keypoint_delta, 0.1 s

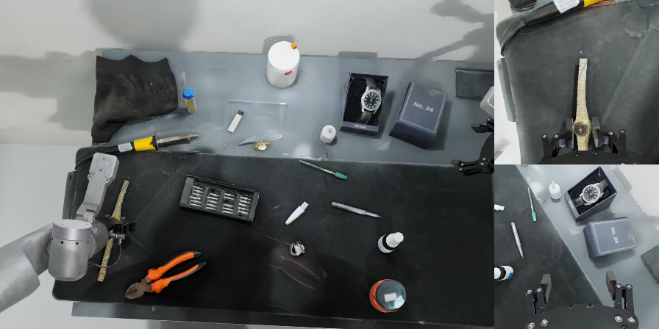R 393 1006 302, -48 82 31, 54 0 84, 71. L -265 1179 198, 5 94 34, 99 0 -15, 24. Camera 1208, 0 97 26, 100 0 0

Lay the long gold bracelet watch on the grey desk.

R500500500500500500500500500 L500476500489500504509500502
